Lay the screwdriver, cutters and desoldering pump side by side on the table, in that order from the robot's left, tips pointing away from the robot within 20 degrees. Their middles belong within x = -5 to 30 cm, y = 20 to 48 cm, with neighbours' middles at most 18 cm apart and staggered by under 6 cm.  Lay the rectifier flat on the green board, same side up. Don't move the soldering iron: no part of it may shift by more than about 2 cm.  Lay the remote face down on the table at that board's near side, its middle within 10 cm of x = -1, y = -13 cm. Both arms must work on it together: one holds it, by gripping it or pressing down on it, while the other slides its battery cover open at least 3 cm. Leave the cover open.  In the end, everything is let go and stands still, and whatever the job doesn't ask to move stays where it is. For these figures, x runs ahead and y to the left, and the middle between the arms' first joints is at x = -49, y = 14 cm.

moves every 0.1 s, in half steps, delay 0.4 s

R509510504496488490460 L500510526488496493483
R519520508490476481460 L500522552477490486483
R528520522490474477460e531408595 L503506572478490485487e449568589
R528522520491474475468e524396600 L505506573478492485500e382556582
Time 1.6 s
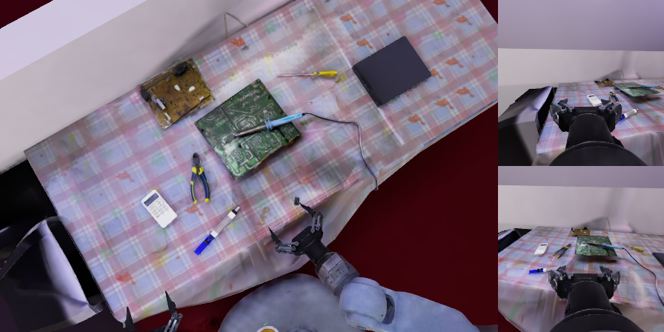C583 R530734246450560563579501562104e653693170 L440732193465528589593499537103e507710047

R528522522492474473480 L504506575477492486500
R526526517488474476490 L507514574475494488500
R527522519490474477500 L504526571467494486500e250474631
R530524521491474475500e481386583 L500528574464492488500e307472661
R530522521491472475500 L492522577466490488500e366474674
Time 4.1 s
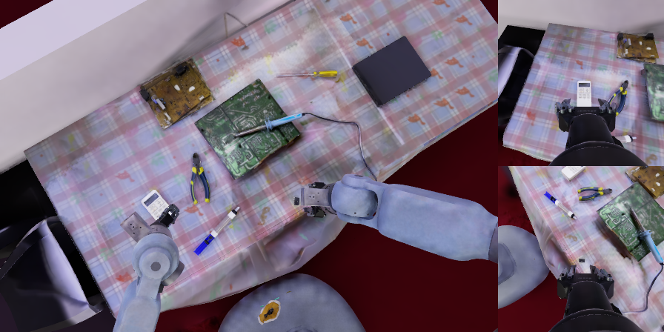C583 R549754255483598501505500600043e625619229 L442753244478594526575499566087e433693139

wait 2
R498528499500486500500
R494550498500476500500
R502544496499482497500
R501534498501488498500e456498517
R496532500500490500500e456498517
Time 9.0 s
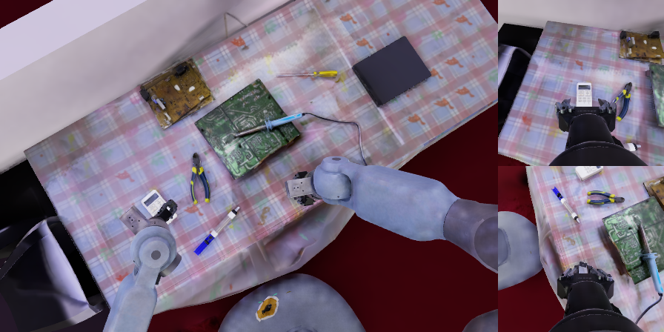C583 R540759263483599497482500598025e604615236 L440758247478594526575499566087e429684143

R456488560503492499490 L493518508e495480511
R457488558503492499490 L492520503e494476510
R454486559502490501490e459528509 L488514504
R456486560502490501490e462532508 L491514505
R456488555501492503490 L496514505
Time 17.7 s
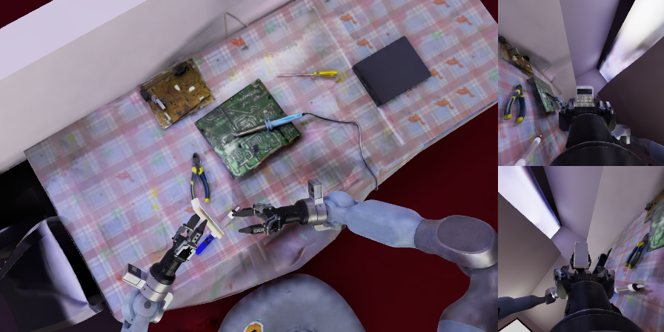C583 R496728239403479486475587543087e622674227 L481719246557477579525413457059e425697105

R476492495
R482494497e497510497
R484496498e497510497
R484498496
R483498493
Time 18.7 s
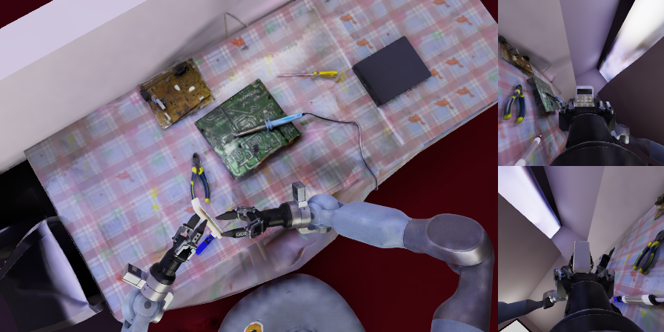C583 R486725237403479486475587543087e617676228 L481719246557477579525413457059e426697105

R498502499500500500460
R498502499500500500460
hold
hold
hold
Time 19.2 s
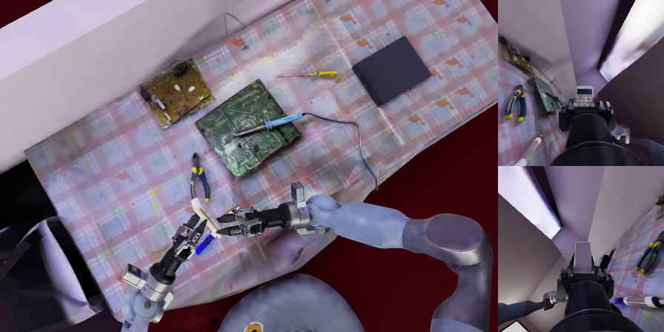C583 R485725237403478487475587543059e617676229 L481720246557478579525413457059e426697105

hold
L503498499500500500528
L503498499500500500528
L502500501500500500525
L493508501497498501509
L491508501
L493506501
hold
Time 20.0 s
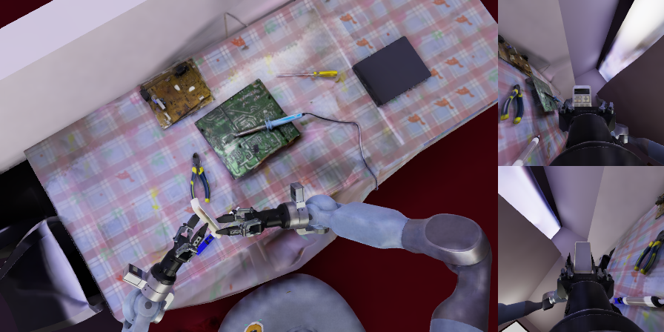C583 R485725237403479487475587543059e617676229 L482718246558477578525414456084e425697105

hold
R528506505503498499490 L483508478
R555514509505496498490 L468514457
R556526521516492492490 L469524449501504509500
R541528521526486489490 L484524455501506520500
R531522525531484489490 L502524475501508530500
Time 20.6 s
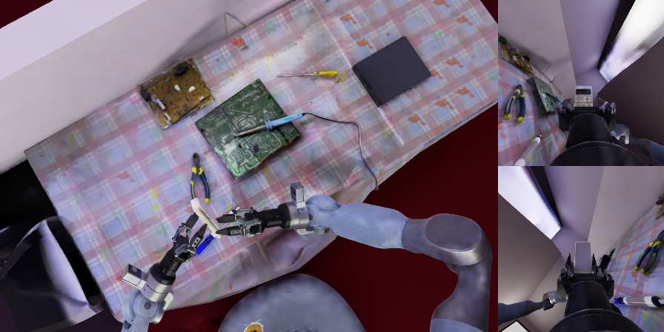C583 R486725236404478485474586543059e617676229 L480719245557478579525413457085e425696104

R528524527531484487490 L518518492503510536500
R526524526533482488490 L529510503503512536500
R526524526533482488490e495490507 L527514502503512536500
R524524525531484487490e495490507 L528514501503512536460e491486507
R525520528531484489490 L528516501502510538460e491486505
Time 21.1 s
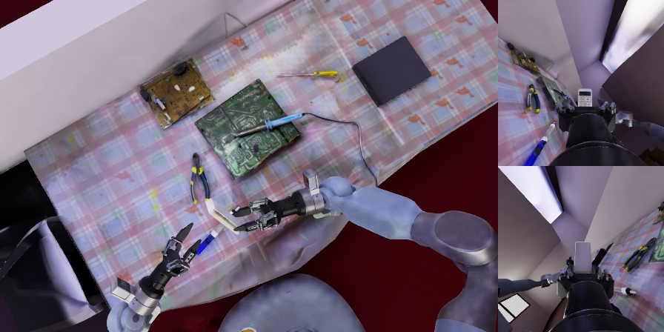C583 R497731240405490471475579556059e619672230 L476726236564488576537419456085e421691099

R525520528532482489490 L525510502503510536460
R522520526532482489490 L528508501503512536460
R523522522532482489490 L529514499500512537460
R525522523532482489490 L529514499502512538467
R523522522531482489490 L528512501503512536483
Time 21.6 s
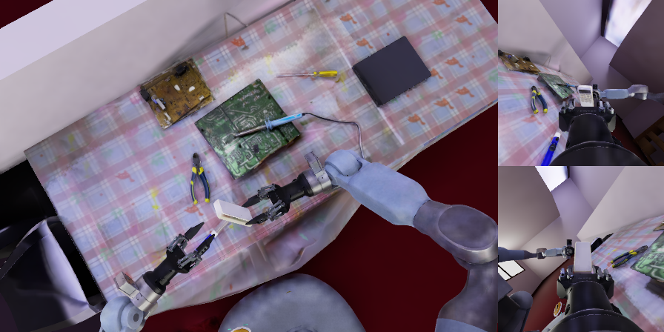C583 R504738244411512455472564572059e617667232 L483731237571509570557435450051e419687101

R521520522531482489490 L530514499503512536500
R522520520532482489490 L532512500503512536500
R521520522532482489490 L532512500503512536500
R522520520531482489490 L532512500503514536500e500496526
R520520519531482489490 L533512498501514535500e501496529
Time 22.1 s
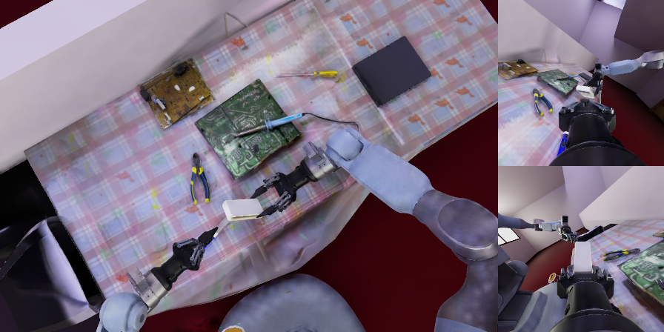C583 R512745250424537447463543582059e613661235 L489736237570535562571460443000e416682106

R521518517531480489490 L533512505503512536500
R521518517531480489490 L534514507503512536500
R519520516532482489490e506480500 L548524515501510529500
R520520515532482491490e510482497 L553528524501508524500
R520516515530482491490 L555534529500506515500e521504569
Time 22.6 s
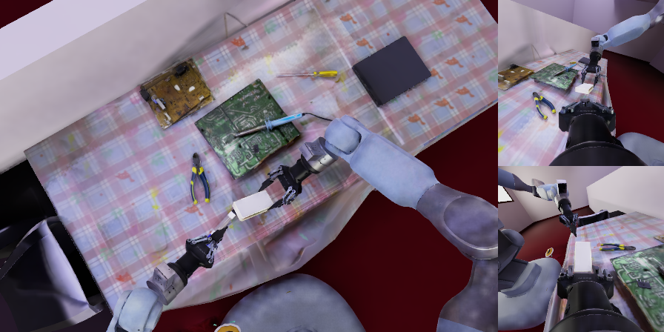C583 R519751254437558448454525585059e612654237 L495740237562555557575482436000e416680113

R521518517531480489490 L548534537501504509500e523502566
R518526514525482491490 L541538538
R517534511523486492490 L542536539
R509546504513492495490 L542538539
R498546495 L543540537
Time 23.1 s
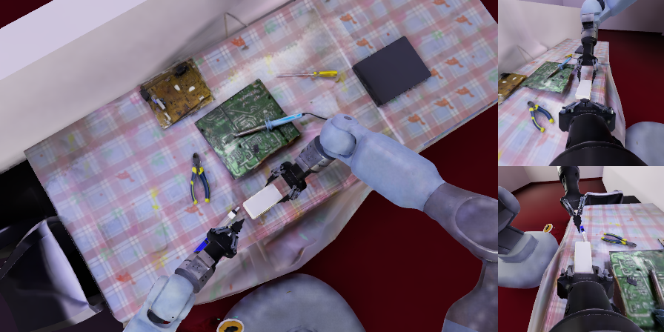C583 R525757260453578459441507581059e613649237 L507747243553566553572498431000e420681127

R500544496 L541538536e533506550
R502532501 L536534534e531500547
R498518504 L522524524
R497508501e501514498 L512526518
R498504499e503510497 L510528513
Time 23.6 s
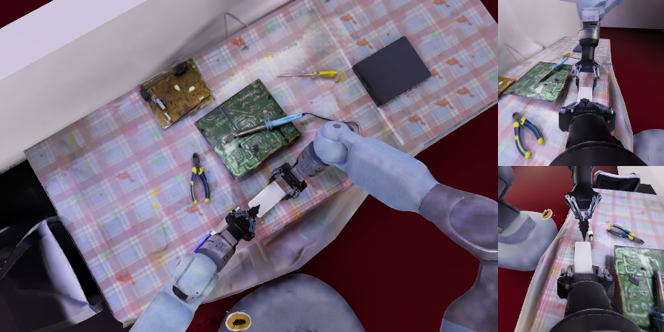C583 R528766261460585466435500576059e611649238 L518755253553566553572499430000e428685140

L511530509
L509526506
L507520505e507494514
L504516502e503490514
L501512503
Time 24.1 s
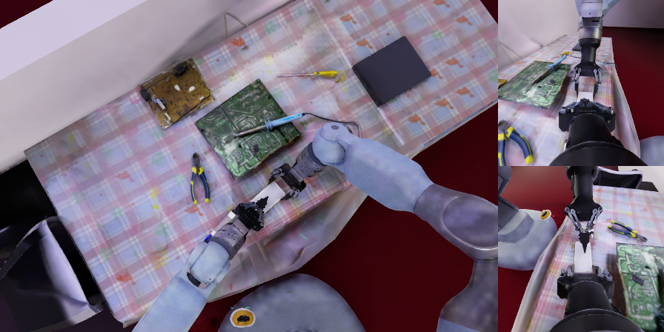C583 R528769262460585466435500576059e610651238 L524762259552567553572499430000e434686147

L499514502
L500516500
L501518498
L501514498
L503508497
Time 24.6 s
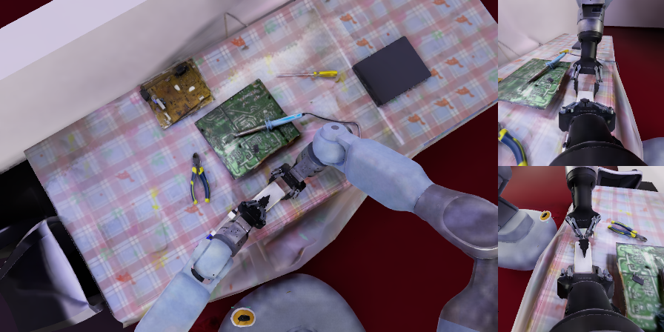C583 R528769262460585466435500576059e610651238 L525765259552567553572499430000e436686150

L501504498
L502502496
L502502496
L502502496
hold
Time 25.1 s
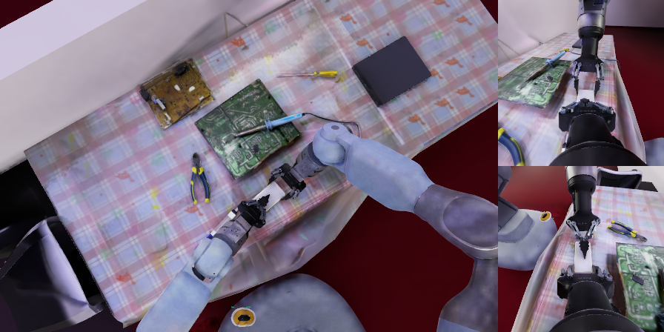C583 R528769262460585466435500576059e610651238 L525767260552567553572499430000e436687150

hold
L501504498
L500506500
L500506500
L498506499
L498506499
L498504499
L498504499
L499504497
L499504497
L498504499
L498504499
L499504497
L499504497
L499504497
L499504497
L510504508
L521504517
L526504521
L524504521
L524504521
L524504521
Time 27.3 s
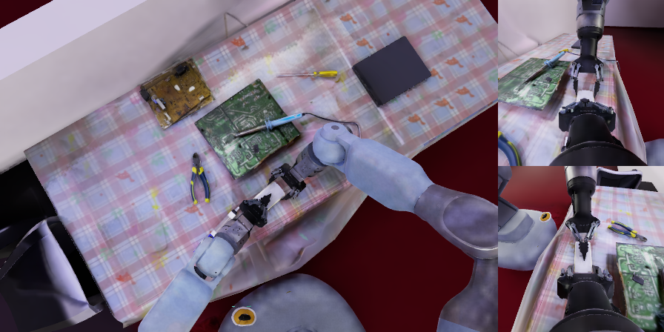C583 R528769262460585466435500576059e610651238 L527767261552566553572500430000e438687151

L505478504
L484450487
L473434481
L477424486506500496500
L491448494506500496500
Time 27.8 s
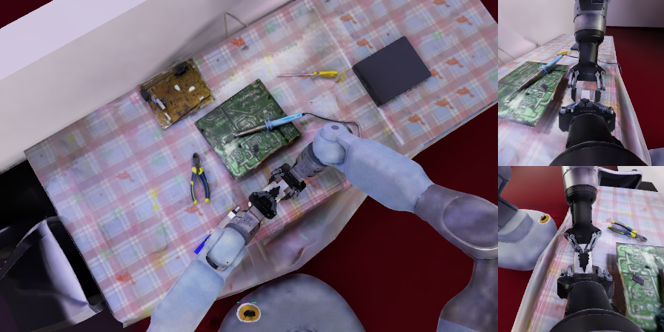C583 R528769262460585466435500576059e610651238 L533767266552567553572499430000e442687155

L503468503e489484500
L510476508e497486507
L504480510
L505480509
L507480509
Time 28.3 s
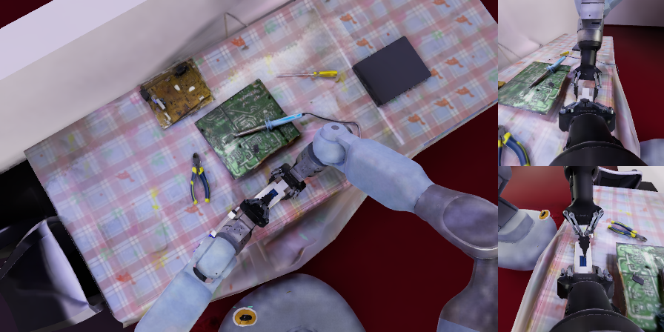C583 R528769262460585466435500576059e610651238 L527760260551568553572499431000e436684151

L505484509
L502490505
L501494503
L502496501
hold
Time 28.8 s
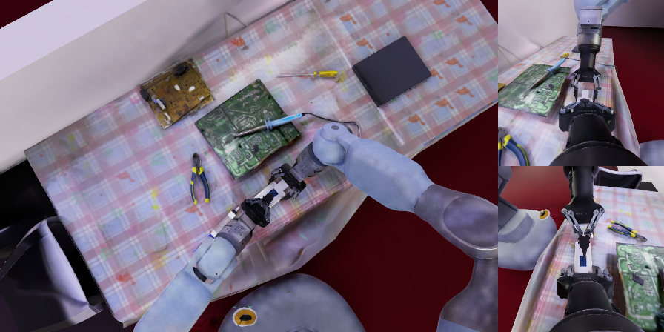C583 R528769262460585466435500576059e610651238 L528758261552567553572499431000e435683152

hold
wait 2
R500502500500500500520
R500502500500500500520
R500502500500498500518
R498496504500498500506
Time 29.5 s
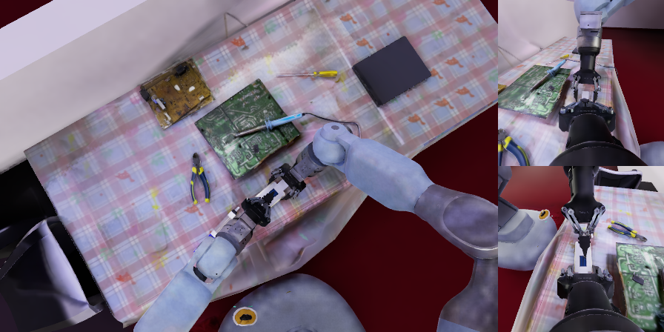C583 R528769262460585466435500576059e610651238 L528757262552566554572499431000e435682152

R497496501
R497498501
hold
R498484499 L476500484497500503540
R500472500 L453498466493500506540
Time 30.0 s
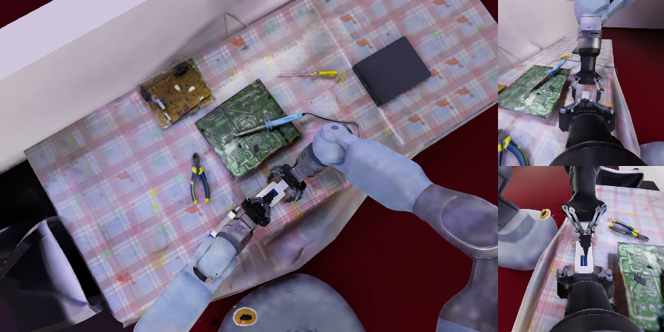C583 R528770261460585465434500575078e610651238 L528757262552566554572499431000e435682152

R501464503 L441498459493500508539
R502466501 L448498457493500508520
R501464503 L449500455493500508508e463458479
R505466504 L446498457493502506500e463452479
R510470508 L441498459493502508500
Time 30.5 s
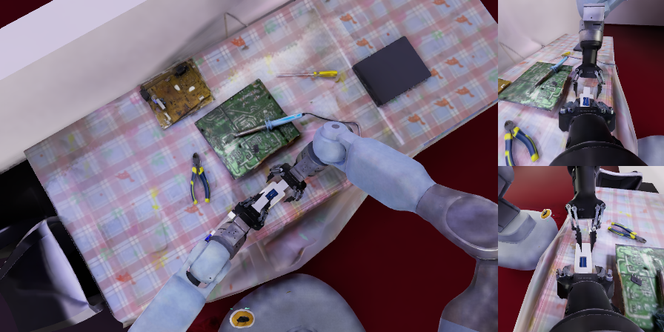C583 R528767261460585465434500575078e611650238 L522757258550569552573499431032e431680149

R511476509 L444500458493500508500
R511480511 L449498455493500508500
R509482510 L447500455493500508500e471452475
R509482510 L446498457493500506500e472446478
R511482511 L441498459493500508500
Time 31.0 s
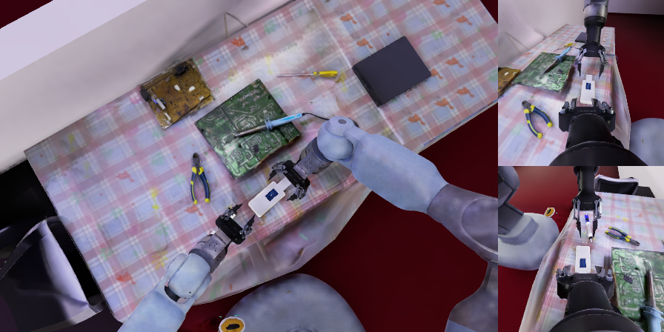C583 R530758263460585465434500575078e615646237 L506756247545576547573500432046e422670141

R511482511 L442500457493500508500
R511482511 L445500456493500508500
R506488507 L466502471494500504500e489460491
R506490507 L472500478496500505500e492456499
R507490505 L465500475495502507500
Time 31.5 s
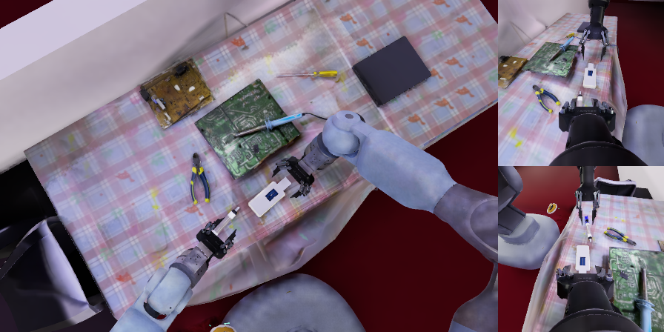C583 R532754265461585465434500575078e616644236 L492755236540581543573499432046e415661135

R508488507 L462500472496500505500
R504492506e510504496 L477502482
R503496503e509506495 L484502485497500503500e498466506
L483502484e499458508
R504502500 L477500488498502506500
